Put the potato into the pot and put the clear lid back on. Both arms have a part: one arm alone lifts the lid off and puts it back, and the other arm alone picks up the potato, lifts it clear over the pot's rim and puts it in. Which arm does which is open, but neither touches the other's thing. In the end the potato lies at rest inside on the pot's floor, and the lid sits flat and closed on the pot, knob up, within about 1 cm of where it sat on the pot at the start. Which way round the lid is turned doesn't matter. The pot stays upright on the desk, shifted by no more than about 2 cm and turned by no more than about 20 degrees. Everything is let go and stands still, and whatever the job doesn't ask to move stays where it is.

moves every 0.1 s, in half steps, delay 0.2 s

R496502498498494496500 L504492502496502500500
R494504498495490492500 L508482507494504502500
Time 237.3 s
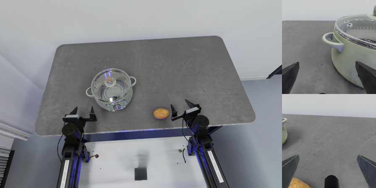C561 R550699345464519591593506535088 L418701339499523597600497502088

R488508495491480487500 L511468511490506503500
R484510493487474483500 L517458515486508505500
R481510491487468481500 L521452519482510505500
R481510491487468479500 L523456522478510506500
R481512491487468479500 L526460524478510506500
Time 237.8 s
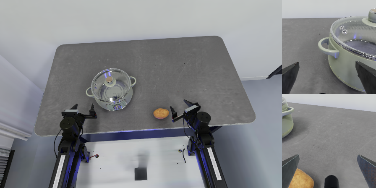C561 R548701344455529585589502546088 L421694342502531595600498498088

R481512491487468479500 L528464526475510508500
R483512489485468479500 L528468526475510508500
R483512489485468479500 L528472526475510508500
R483514489485468479500 L532476528474510506500
R483516489485466479500 L534478530474510506500
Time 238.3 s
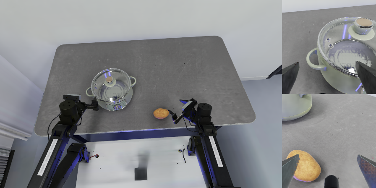C561 R544704342443547567575495567088 L428683348509548587599501489088

R483514487485466479500 L536482531476510506500
R483514487485466481500 L536486531476510506500
R483514487485468481500 L538490533474510506500
R485516487485468479500 L540492535474510506500
R487516487485470479500 L540496533476510506500
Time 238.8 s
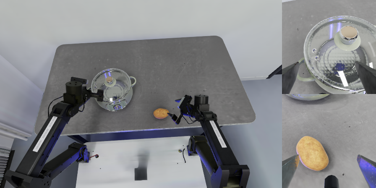C561 R540707340438564545554493584088 L437677356514565575598503479088

R491514487487474481500 L536500529478508504500
R493512489489480487500 L529504522482506503500
R493510489489484489500 L523504518486506503500
R493508491489484489500 L521504515488506503500
R495506492491486491500 L519504513490506503500
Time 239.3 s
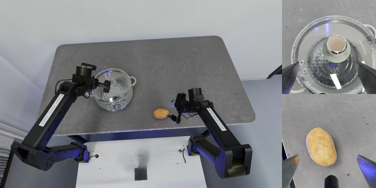C561 R537709338440576526534495594088 L445675364516576563596502473088

R497506492493488491500 L515506509490504501500
R497506492494492494500 L512506507492504501500
R496506494494492496500 L512506507494504502500
R496506494492492495500 L511506509494504502500
R496504494492492495500 L513506511492504501500
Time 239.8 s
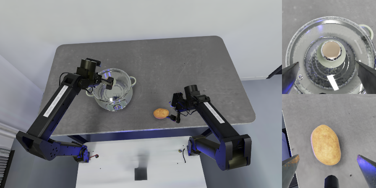C561 R536711337444581517525498597088 L449675367517580557595502470088

R499504492494494496500 L512506507494504502500
R498502494496496498500 L506506502
R498502496 L502504500
R500502496 L502504500
R500500496 L502506500
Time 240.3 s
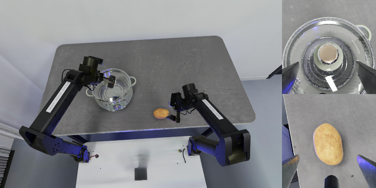C561 R536712337446583512521500598088 L450675369517582555595501468088

L502506502
L502504500
hold
hold
hold
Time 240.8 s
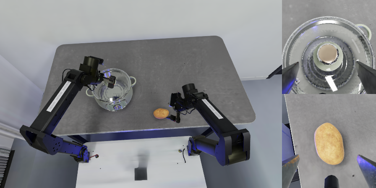C561 R536712337446583511521501598088 L451675369517582554595501468088

R496502502500492500500 L502508504500500500495
R494506506500486500500 L503518508500500500495
R489510507500474500500 L507530517500500500490
R485512507500466500500 L509536521500500500492
R481520507500464502500 L508536523502500500490
R480526507500464502500 L509532521502500500493
R476540502502478500500 L507526519
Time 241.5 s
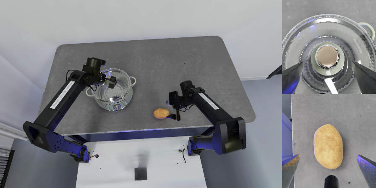C561 R534714338445584501505502600088 L452681371517583553595501467075

R472552498502490500500 L505522516
R478552499 L503522514
R484546503 L503522514
R486540501 L503522514
R486540499 L503520514
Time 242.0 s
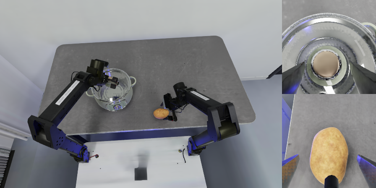C561 R529724338445583493491502600088 L453688374517583553594501467071

R492526501500502500460 L501512508502500500460
R498512502500502498460 L500504504502500500460
R500504500500502498460 L498500504500498500460
R502504498500500498460 L502500502500500498460
R502504498500500498460 L502500502500500498460
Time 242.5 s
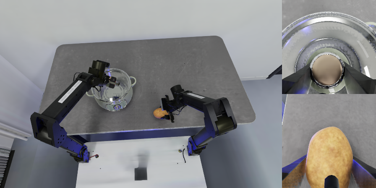C561 R526730339444583494491501600059 L453691376517583553595502467043

R502504498500500498460 L502500502500500498460
R502504498500500498460
R502486498 L502486500
R502466498 L504472500
R500428498 L502444500
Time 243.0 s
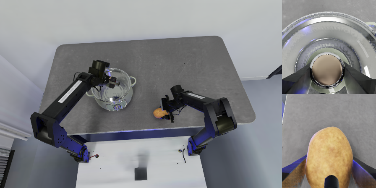C561 R526730339444583494491501600058 L453691376517583553595502467043

R498402498 L502418502
R498434496 L502434502
R501476490 L500466506508498501490
R501498490 L498486504
R498498496 L499484508506498500490
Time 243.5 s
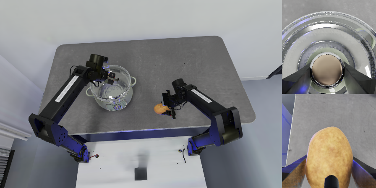C561 R527715340445584496491499600058 L454682376518584551594500467044

R496496500 L497480512508498499490
R498496500 L497480512508498499490
L499482510508498499490
L499484508506498498490
L500490506
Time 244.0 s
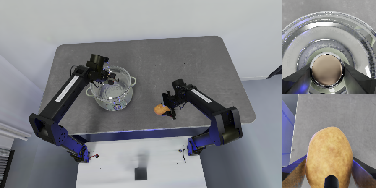C561 R527716339446584494491501600058 L454682375518584550594500466044

L500496502
hold
hold
hold
hold
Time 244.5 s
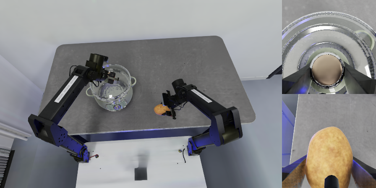C561 R527715339445584494491501600058 L454680376518583553594501467044

R486482505500504502490 L478500497500498500490
R473466512500510502490 L454500493500496500490
R463450518500514502490 L437500490500494502490
R461444519500518500490 L431500487500494502490
R462446521500520498490 L437500486500496502490
R460450523498522498490 L445502486498498500490
R456450525498522498490 L449502486
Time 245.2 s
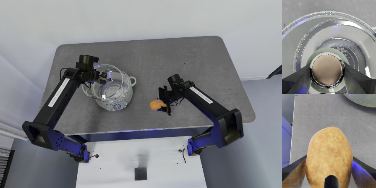C561 R520706342443582498498500600058 L443680375514583554596501472044

R454452525500522500490 L451504485498500500490
R473472518500516498490 L471504488
R468476522500516498490 L475504490498500500490
R454474529500518498490 L469502490
R442464534502522500490 L465502488498500498490
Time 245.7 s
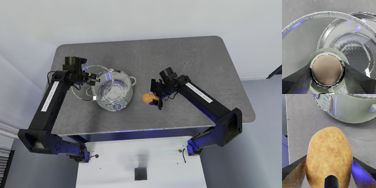C561 R510694347443582506512501599058 L429679372511582556597503477044

R464478526502516500490 L475502490
R460486527504516500490 L479504491
R448488535504520498490 L475504490496502498490
R433482542504522500490 L473504488496502496490
R456486531504516502490 L481504491
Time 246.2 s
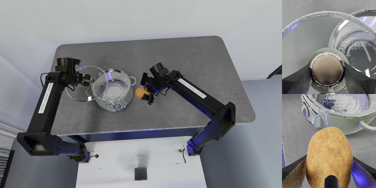C561 R498688352444582512524502597058 L421679371509582556598503480044

R458494531504516500490 L484502493
R443496536504518500490 L482502493498502498490
R431496541504522500490 L481502491
R456496529504516500490 L485502491
R458496531506516500490 L489502491498502496490
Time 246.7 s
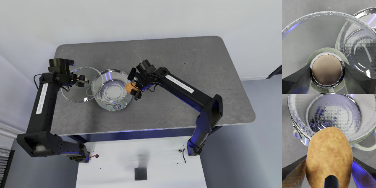C561 R484687359446582519535502594058 L414679370508583555598502482044

R443496538506518500490 L488500493
R429498541504522502490 L484500493498502496490
R456500527504516502490 L490502493
R458500529504516500490 L492502495
R443498540504520500490 L490502493500502496490
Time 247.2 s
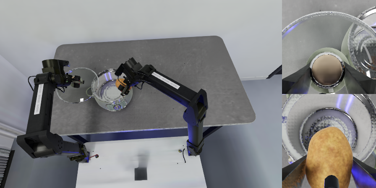C561 R471686365447581525545502589058 L408679369507583555599502484044

R431506541504522500490 L486502493
R460508523502516498490 L494502496
R464520524502514498490 L496502496
R456532535504516498490 L494502496498504496490
R452540535504516498490 L490502495
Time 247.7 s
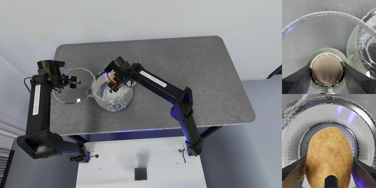C561 R459687371450581530554502584058 L404679368506583556599503486044

R464554528500512496490 L490502495
R470560524500506496490 L490502495498502496490
R480556523502504494490 L496502496498502494490
R482562523502504494490 L496502496498504494490
R482564523504504496490 L496500496500504494490
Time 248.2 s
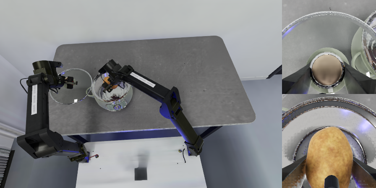C561 R451697375453583532559503581058 L400679367504583556599503487044

R485556521504504498490 L498500498500504496490
R489550519504504498490 L498502498498504496490
R489548521504504498490 L496502498498504494490
R489546521504504498490 L492502495498502494490
R491544517 L494502496
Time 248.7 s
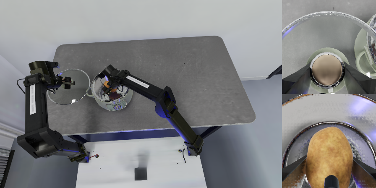C561 R447711378456585530559502580058 L396679366504583556599503489044

R493522516506504500518 L504500498500504494490
R495508514506504500518 L510500499500506494490
R499506512506504500514 L512502499500506494490
R501506510 L512502499500506494490
R501506510 L512502499500504496490
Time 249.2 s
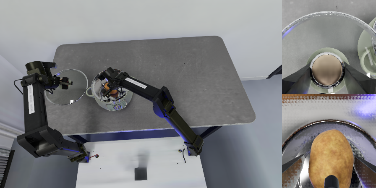C561 R446717379456585530560502580073 L394679366503583556599503490044

R499502510 L512502499500504496490
R499502508 L508500501
R504484500 L506500500
R508466495 L504500498
R513442489
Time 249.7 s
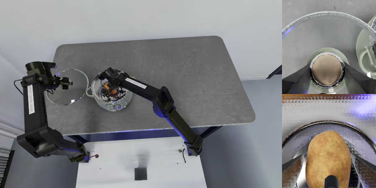C561 R446718380457584532561501579074 L394679366505583556599501489044

R515424487502500502500
R515436487502500502500
R515448485502498502500
R515456487
R513458487502500500500
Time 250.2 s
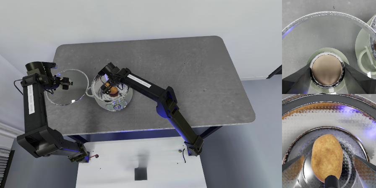C561 R449704378455583534561501579074 L395679366506583556599501488044

R509464489
R507472490502498500500
R507478490
R507482492
R507484492500500500500
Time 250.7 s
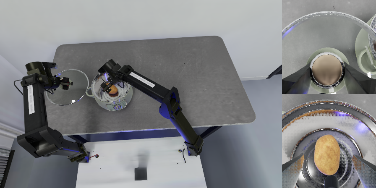C561 R451696377455582535561500579074 L395679366506583556599501488044

R504482494
R504482494
R505484492500498500500
R504490494
R500492496
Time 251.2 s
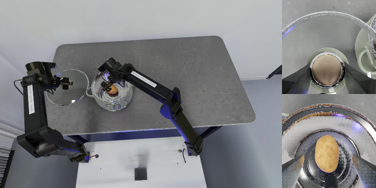C561 R452692376454582535561500579074 L395679366506583556599501488044

R500496496
R500498496
hold
R500500496
hold
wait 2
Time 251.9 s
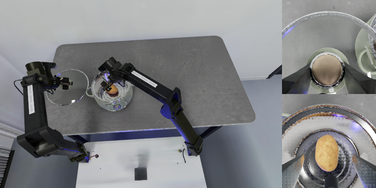C561 R452691376454582535561500579074 L395679366506583556599501488044

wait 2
R520496493500502500500 L520500505498502500490
R541494489 L539502509496506500490
R557486488500504502500 L559502512496506500490
R565484490502506502500 L565504510494504502490
R563488488 L559504510494502502490
R561488486500504500500 L557502512494502502490
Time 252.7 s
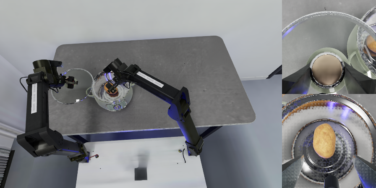C561 R461690372456583535562500578074 L404679367509584554599501483044

R565488486500504500500 L559502514494502504490
R569488485500506500500 L559504512494502506490
R569486485 L561504512492502503490
R569486485498504500500 L563504514492502503490
R569488485 L561506514494500504490
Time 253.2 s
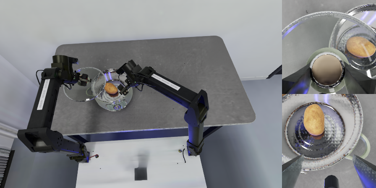C561 R476688368458583536565500576074 L419678370511585551597501477044

R571490481498504498500 L559506512494500506490
R571492481498504498500 L559506514494502506490
R569490481498504498500 L559506514494502506490
R567492483498504498500 L551510512496500506490
R557492482 L540512507496498506490
